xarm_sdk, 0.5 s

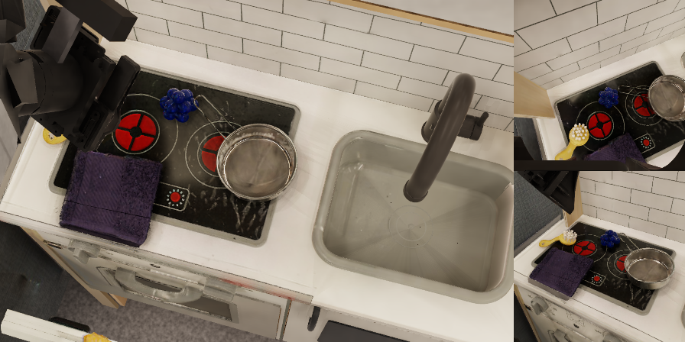R 362 97 212, 56 -22 -80, -40 -92 -3, 56. Camera 84 -164 916, 34 10 -93, 27 -96 0
arm.set_servo_cartesian([362.3, 97.0, 211.5, -178.0, -36.6, -24.6])
arm.set_gripper_position(643)

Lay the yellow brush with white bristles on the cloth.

arm.set_servo_cartesian([377.5, 176.4, 131.8, -181.4, -27.9, -57.7])
arm.set_gripper_position(473)
